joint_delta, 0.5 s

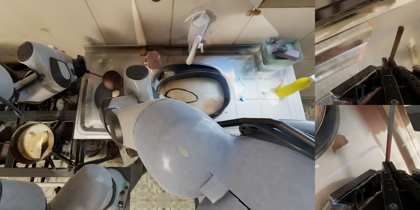R joints 72 17 -25 -137 39 147 -45, 313 124 81, -18 14 -97, -84 50 23, 6. L joints 53 27 -32 -134 1 170 134, 552 397 81, 29 -11 -95, 89 -33 32, 7. Camera 153 9 841, 27 2 -96, 0 -100 -2

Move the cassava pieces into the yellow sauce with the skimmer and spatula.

R487539511523531499477494 L475503524510511471482493
